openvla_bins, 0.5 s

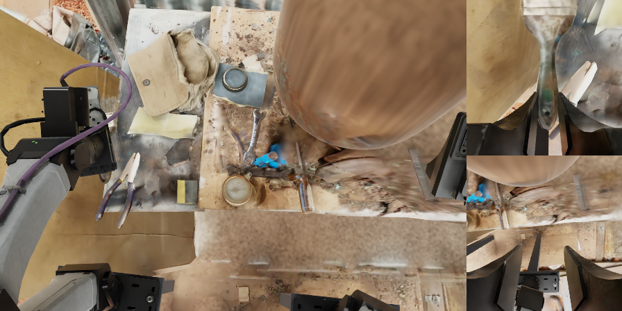R 291 18 484, 6 -35 94, 99 12 -2, 49. L -264 11 742, -11 -11 99, 98 -15 9, 22. Camera 778, 1 -32 -95

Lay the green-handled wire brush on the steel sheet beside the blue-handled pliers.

128 128 128 128 128 128 146 137 132 140 129 128 129 0
